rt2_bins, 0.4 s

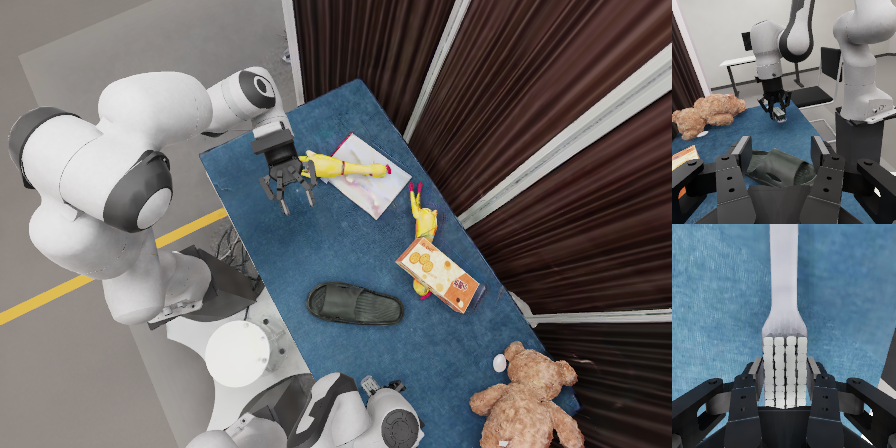R 333 -276 69, 0 1 -100, -98 -18 0, 35. L 372 220 267, -15 -97 -20, -97 18 -16, 52. Camera 308 -60 1162, 13 21 -97, 88 -47 1

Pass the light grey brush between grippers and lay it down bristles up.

0 127 125 107 124 127 127 255 128 128 128 128 128 128 98
